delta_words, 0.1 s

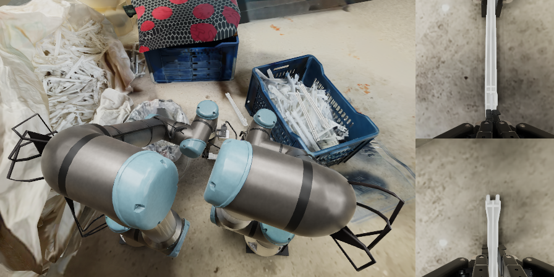R 149 930 469, -16 99 1, -7 0 -100, 15. L -6 908 479, -3 100 0, -7 -1 -100, 3. Camera 953, 0 85 52, 100 0 0

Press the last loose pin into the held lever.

R right 0 close 15 L down 4 tipaway 0 close 3
